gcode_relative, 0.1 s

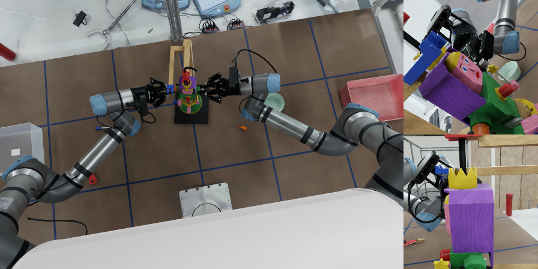R 535 -70 330, 19 95 -26, 98 -21 -7, 25. L 556 61 336, 17 -92 -35, -68 15 -72, 20. Camera 155 -8 1347, 18 -3 -98, -18 -98 -1

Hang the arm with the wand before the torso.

T1 G91 G1 X0.0 Y0.0 Z0.8 A0.4 B-0.5 C0.0 S40.2
T2 G91 G1 X0.0 Y0.0 Z0.0 A0.0 B0.0 C0.0 S34.3
